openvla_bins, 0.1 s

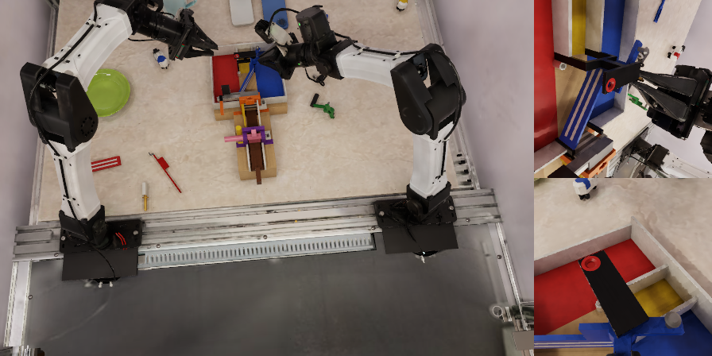R -9 -315 948, -80 -11 59, 38 -86 35, 9. L -137 -317 876, 80 16 57, 56 -53 -64, 18. Camera 912, 0 -28 -96

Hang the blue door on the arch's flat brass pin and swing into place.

128 128 128 129 127 126 0 128 128 128 128 128 128 49
